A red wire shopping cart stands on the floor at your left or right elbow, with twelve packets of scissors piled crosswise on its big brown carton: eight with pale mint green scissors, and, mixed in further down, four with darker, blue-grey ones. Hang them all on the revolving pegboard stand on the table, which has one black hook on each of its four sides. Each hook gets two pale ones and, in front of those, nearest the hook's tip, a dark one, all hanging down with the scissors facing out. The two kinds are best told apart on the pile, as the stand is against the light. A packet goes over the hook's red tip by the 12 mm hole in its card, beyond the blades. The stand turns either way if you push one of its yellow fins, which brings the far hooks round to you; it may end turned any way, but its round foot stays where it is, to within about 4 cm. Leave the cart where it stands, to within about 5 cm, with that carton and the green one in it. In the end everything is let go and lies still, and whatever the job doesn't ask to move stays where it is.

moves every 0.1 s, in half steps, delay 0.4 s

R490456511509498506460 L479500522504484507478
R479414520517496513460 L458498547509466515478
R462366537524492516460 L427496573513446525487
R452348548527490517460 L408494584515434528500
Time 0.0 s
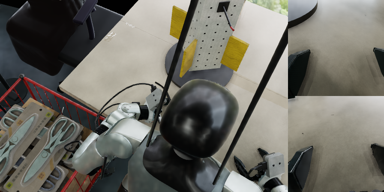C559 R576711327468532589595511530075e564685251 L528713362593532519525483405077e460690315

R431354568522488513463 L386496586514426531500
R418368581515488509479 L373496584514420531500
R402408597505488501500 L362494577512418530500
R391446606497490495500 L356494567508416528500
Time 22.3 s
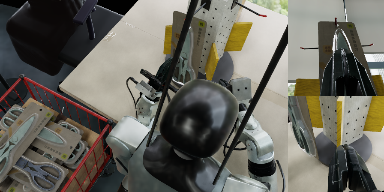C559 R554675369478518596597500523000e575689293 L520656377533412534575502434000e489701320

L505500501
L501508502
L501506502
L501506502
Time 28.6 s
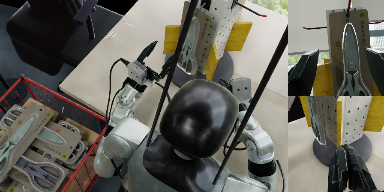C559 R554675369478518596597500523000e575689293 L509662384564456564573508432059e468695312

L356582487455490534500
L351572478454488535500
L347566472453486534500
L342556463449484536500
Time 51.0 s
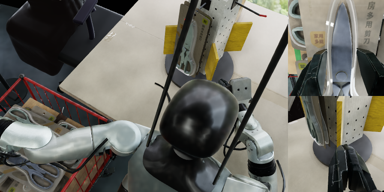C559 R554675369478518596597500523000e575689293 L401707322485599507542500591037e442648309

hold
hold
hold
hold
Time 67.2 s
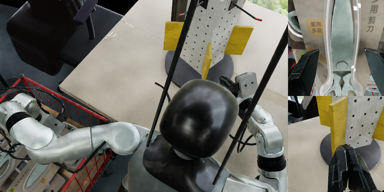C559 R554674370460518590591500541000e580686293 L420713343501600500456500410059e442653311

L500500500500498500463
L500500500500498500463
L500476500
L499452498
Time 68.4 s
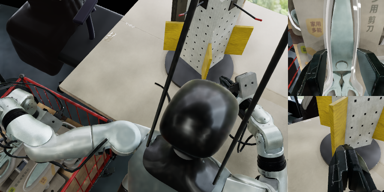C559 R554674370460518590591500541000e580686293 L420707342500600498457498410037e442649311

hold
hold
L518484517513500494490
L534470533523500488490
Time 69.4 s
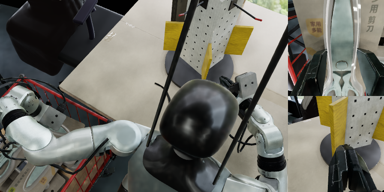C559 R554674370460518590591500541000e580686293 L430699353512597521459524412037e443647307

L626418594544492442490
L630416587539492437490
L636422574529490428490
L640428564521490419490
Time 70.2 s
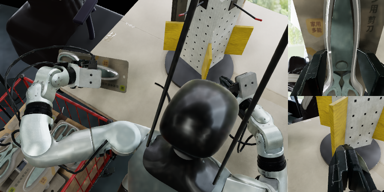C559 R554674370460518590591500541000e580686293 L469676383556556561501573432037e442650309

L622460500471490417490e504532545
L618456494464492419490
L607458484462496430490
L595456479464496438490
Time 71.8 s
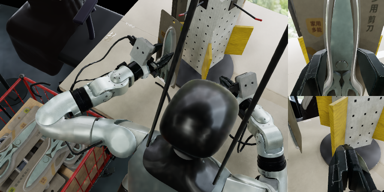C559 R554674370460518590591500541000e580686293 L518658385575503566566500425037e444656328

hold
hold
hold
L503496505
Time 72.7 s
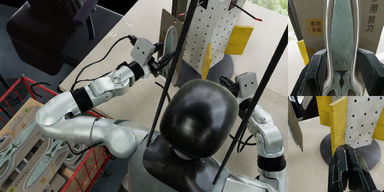C559 R554674370460518590591500541000e580686293 L519657385576501565565502424037e445656329

L504502514
L505504516
L506504513
L504504514
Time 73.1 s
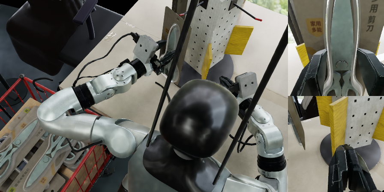C559 R554674370460518590591500541000e580686293 L520656386576501565565503424037e445654331

L505504516
L506502513
L506504513
L507506512
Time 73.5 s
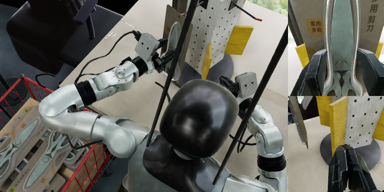C559 R554674370460518590591500541000e580686293 L521657388576502565565502424037e446653333

L506504510
L506504510
L509504511
L509502511
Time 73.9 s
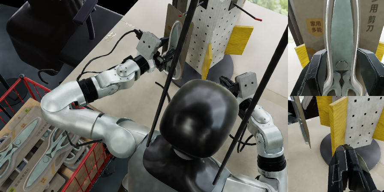C559 R554674370460518590591500541000e580686293 L522657390576502565565502424037e447652335

L507504512
L507502512
L509502511
L507500512
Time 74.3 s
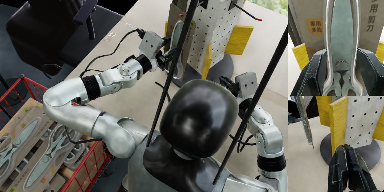C559 R554674370460518590591500541000e580686293 L524658391576502565565502424037e449650338

L510500513
L510498513
L508498514
L509496515
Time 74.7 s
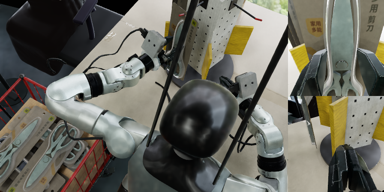C559 R554674370460518590591500541000e580686293 L526659392576502565565502424037e450648340

L508496514
L508496514
L509494515
L509496515
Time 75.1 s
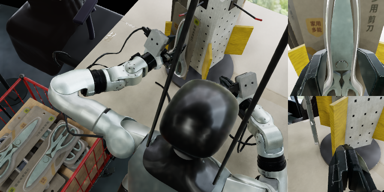C559 R554674370460518590591500541000e580686293 L528660394576503565565502424037e453645342

L507496515
L507496515
L507496515
L509496515
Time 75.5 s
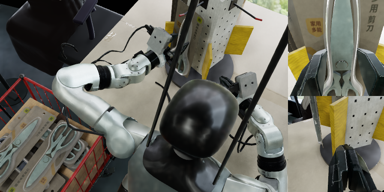C559 R554674370460518590591500541000e580686293 L530659395576503565565502424037e457641345

L508496516
L506494513
L502494511
L500494507
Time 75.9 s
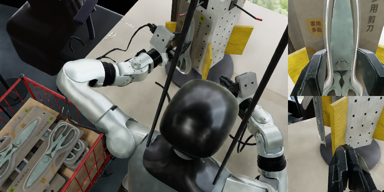C559 R554674370460518590591500541000e580686293 L531660397576503565565502424037e460638347

L499494505
L499494505
L499496505
L499496505
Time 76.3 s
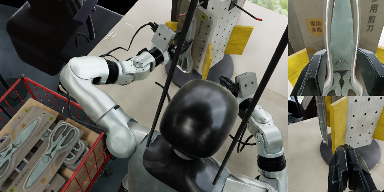C559 R554674370460518590591500541000e580686293 L532660398576503565565502424037e461637348

L501496502
hold
hold
hold
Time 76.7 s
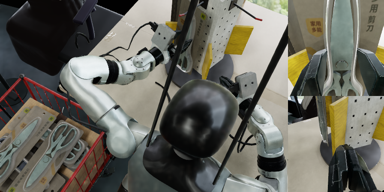C559 R554674370460518590591500541000e580686293 L532659398575503566566502425037e461637348

hold
L500500500500500500523
L500500500500500500523
L500500500498500501520
L498504501
L498504501
hold
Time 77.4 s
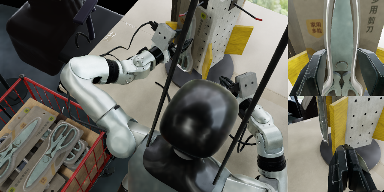C559 R554674370460518590591500541000e580686293 L532658398576501565565502424055e461637348

hold
L482502485
L465500470
L446506446
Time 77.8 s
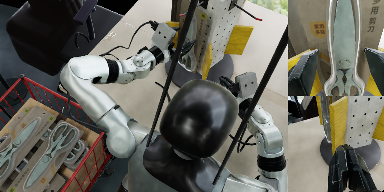C559 R554674370460518590591500541000e580686293 L532659398576502565565502424059e460638347

L442516432501506509500
L425504443515494505500
L413490457531482500500
L397476476546462491500
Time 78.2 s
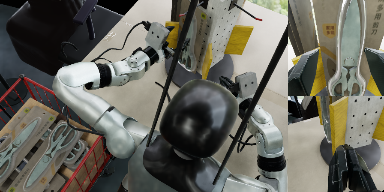C559 R554674370460518590591500541000e580686293 L525658396573500568568496427059e453646340

L387472484553450487500
L391476482553444484500
L396486479549440484500
L410490475546438486500
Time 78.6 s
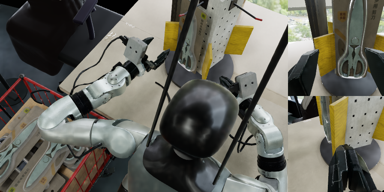C559 R554674370460518590591500541000e580686293 L507658390563490577577501436059e445664323

L419492475541434487500
L429492473536432485500
L435492474533430485500
L440492475528430481500
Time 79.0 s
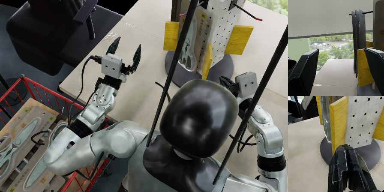C559 R554674370460518590591500541000e580686293 L485653388527459587596505473059e449677309

L442492477522428479500
L443490476516426476500
L442488474513426476500
L437488470507426470500
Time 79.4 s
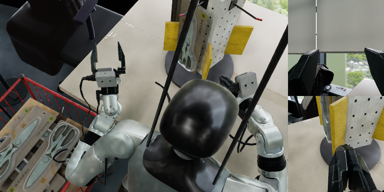C559 R554674370460518590591500541000e580686293 L470651385482440578598493517059e460689309

L431486467507426465500
L422490461501428460500
L418492454499430456500
L413504445496434451500
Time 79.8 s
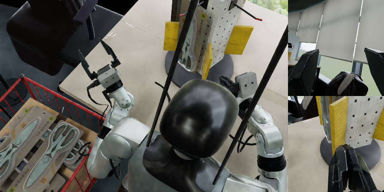C559 R554674370460518590591500541000e580686293 L458649382441441555578474556059e471697318

L409510439497438448500
L408530430495446442500e543472574
L410542426496450437500e540462574
L418564416496454432500
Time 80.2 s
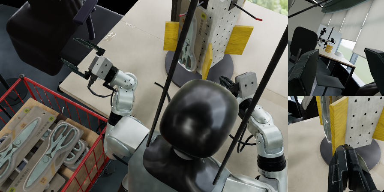C559 R554674370460518590591500541000e580686293 L443648375410463521537456582059e480697332

L423572409497454434500
L438592406501460432500
L449602409505464431500
L468612409509464431500e488452538
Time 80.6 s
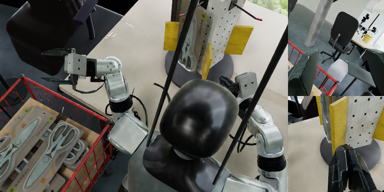C559 R554674370460518590591500541000e580686293 L425658359401507485484452586059e486691346

L479616412510464433500e476450533
L497620410510466433500
L507616411510466435500
L520604425511470442500
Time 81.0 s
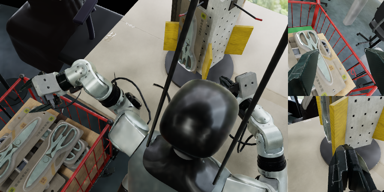C559 R554674370460518590591500541000e580686293 L417675344417544466448463577059e484684353

L525592438511474449500
L522566451508480463500
L518546461507484473500
L503514477503492489500
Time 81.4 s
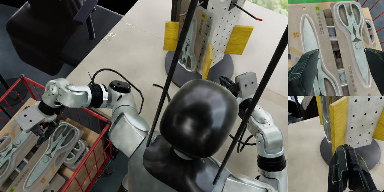C559 R554674370460518590591500541000e580686293 L420701327458579456419489558059e478677356

L492492486
L482476494496502509500
L480472494493502511500
L478470495494502513500
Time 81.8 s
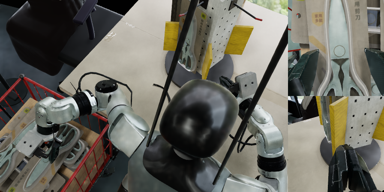C559 R554674370460518590591500541000e580686293 L426712321480588458413503549059e473676355

L478470495494502513500
L482476497495502510500
L488484496497500507500
L493490497
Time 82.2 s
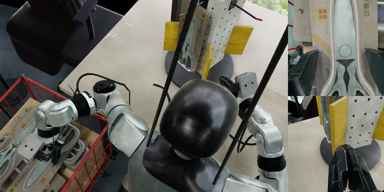C559 R554674370460518590591500541000e580686293 L426713321480589458413504549059e472675355

L497496499
hold
hold
hold
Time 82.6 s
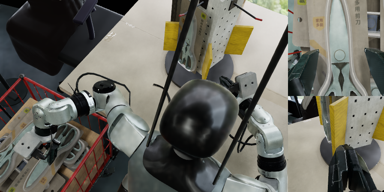C559 R554674370460518590591500541000e580686293 L423710321476587457413501550059e472675355

hold
L501504495500496500500
L501508490500492500500
L502510492500494500500
L503514493501494497500
L502518496501494497500
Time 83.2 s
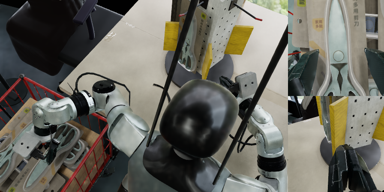C559 R554674370460518590591500541000e580686293 L423709321476587456413501550059e472675355

L502516499
L500516500
L500516500
L500518500
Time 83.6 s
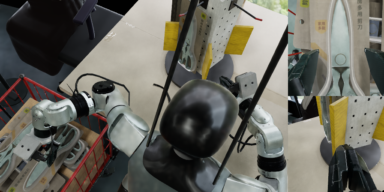C559 R554674370460518590591500541000e580686293 L423711319478587455411501545059e471676354

L501518502
L501518502
L501518502
L501516502
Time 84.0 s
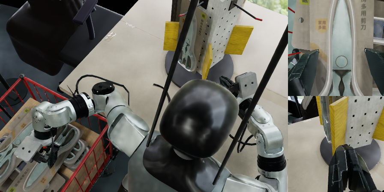C559 R554674370460518590591500541000e580686293 L423713318479586454410501544059e472676354

L501516502
L499516503
L499518503
L500500500500500500500
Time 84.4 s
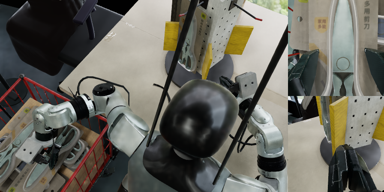C559 R554674370460518590591500541000e580686293 L424715318479586454410502544059e472677354

L500500500
hold
hold
L501502502500500500460
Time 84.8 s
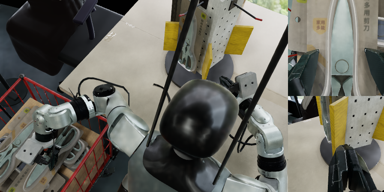C559 R554674370460518590591500541000e580686293 L423716318478586453410501543059e472678353

L501502502500500500460
L501502502500500500460
L500502500500500500463
L500502500500500500463
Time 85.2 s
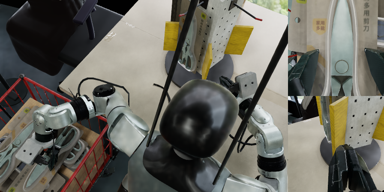C559 R554674370460518590591500541000e580686293 L423716318478586454410501544042e472678353

L501502502500500500463
L501478502
L500454500
L499456498
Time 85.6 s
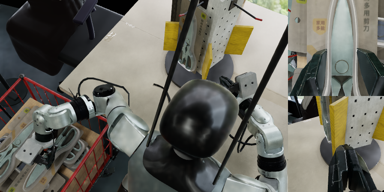C559 R554674370460518590591500541000e580686293 L423716318478586453410501544038e472678353

L497472495
L500490496
L499492498
L499492498
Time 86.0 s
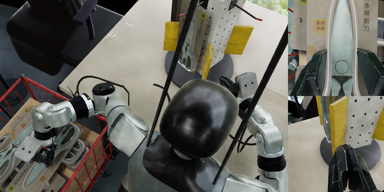C559 R554674370460518590591500541000e580686293 L423711318478586454410500544038e471676354

L498494497
L498496497
hold
hold
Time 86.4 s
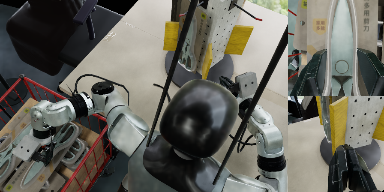C559 R554674370460518590591500541000e580686293 L423710318478586454410501544038e471676354

L489478513500506512490
L479456527499514522490
L466426549499524536490
L461408563498532546490
L463386586500540558490
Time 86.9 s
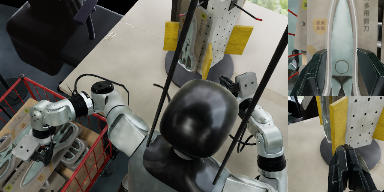C559 R554674370460518590591500541000e580686293 L422709318477586454410499544038e472675355

L471374598502544564490
L484368608501548567490
L494368614502550569490
L513374621504552568490
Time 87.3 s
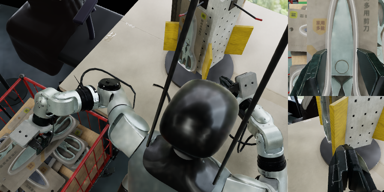C559 R554674370460518590591500541000e580686293 L417695327451576458421481558038e476675357

L526376623506554567490
L543382621508556568490
L555388621510556566490
L573398619511560564490e530534477
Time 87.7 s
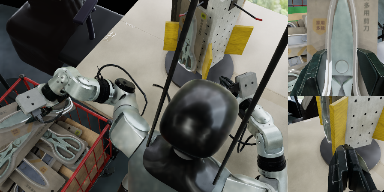C559 R554674370460518590591500541000e580686293 L415673346416550476452456576038e483678357

L583402616511560564490e520532476
L598416607511560561490
L604424598512560558490
L615438589514564554490
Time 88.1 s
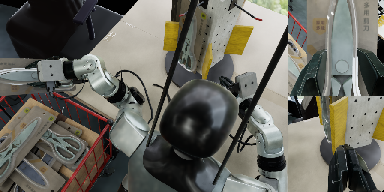C559 R554674370460518590591500541000e580686293 L424654366401512508500444583038e488684354

L621444579515566552490
L631462568516570546490
L635470556517570543490
L637486540517574539490
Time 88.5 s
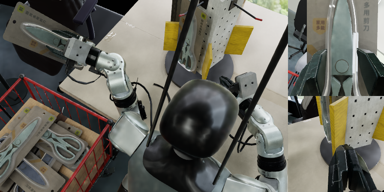C559 R554674370460518590591500541000e580686293 L444639387417472548555453569038e489691346

L636494527516574535490
L632512513514576527490
L629520501512578523490
L622532484509580518490
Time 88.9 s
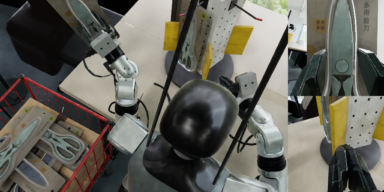C559 R554674370460518590591500541000e580686293 L466635396450451572587468539038e486695339

L615538474508580514490
L604544463505580511490
L595546456505578511490e462496460
L576542451505570511490e460492468
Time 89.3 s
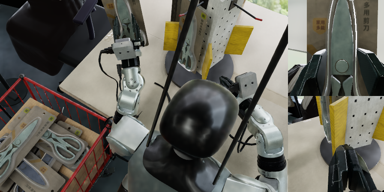C559 R554674370460518590591500541000e580686293 L493641398500444583598485491038e481699329

L560536452504564510490
L537524461503548505490
L523516469502536503490
L504502484503518498490
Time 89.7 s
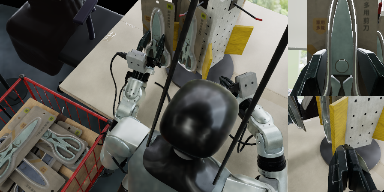C559 R554674370460518590591500541000e580686293 L513652391545448573583494444038e475699321

L490492495505504497490
L483484503506496494490
L482484504504494495490
L482484504504494495490
